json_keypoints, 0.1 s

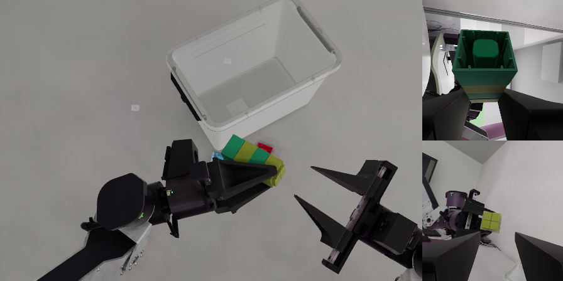R 251 -133 313, 49 83 28, 79 -55 26, 45. L 262 -76 328, 14 -97 19, 0 19 98, 31. Camera 49 11 946, 40 -2 -92, -5 -100 0
{"right": {"points": [192.7, -232.2, 279.0, 225.4, -115.0, 304.3, 276.6, -150.8, 321.4]}, "left": {"points": [245.5, 40.6, 304.3, 262.1, -71.0, 352.7, 262.2, -81.0, 302.4]}}

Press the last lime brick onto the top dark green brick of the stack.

{"right": {"points": [181.9, -226.4, 276.7, 216.6, -110.4, 305.4, 268.7, -147.8, 318.9]}, "left": {"points": [245.5, 40.6, 304.3, 262.1, -74.1, 337.3, 262.2, -78.0, 317.7]}}
